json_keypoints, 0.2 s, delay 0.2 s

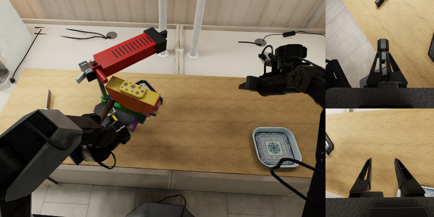R 515 -261 178, 49 30 -82, 10 -95 -29, 41. L 276 279 130, 23 68 -70, 81 -53 -24, 8. Camera 40 -6 774, 53 4 -85, 7 -100 0
{"right": {"points": [456.0, -297.9, 275.6, 511.9, -232.3, 186.6, 518.0, -290.2, 168.7]}, "left": {"points": [248.2, 197.7, 214.1, 287.4, 271.8, 127.1, 264.7, 286.5, 133.9]}}

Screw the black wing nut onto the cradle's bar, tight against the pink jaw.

{"right": {"points": [415.0, -278.9, 297.7, 468.2, -210.6, 209.0, 466.4, -267.7, 185.5]}, "left": {"points": [244.8, 171.3, 208.1, 291.7, 241.9, 122.6, 275.8, 253.6, 125.8]}}
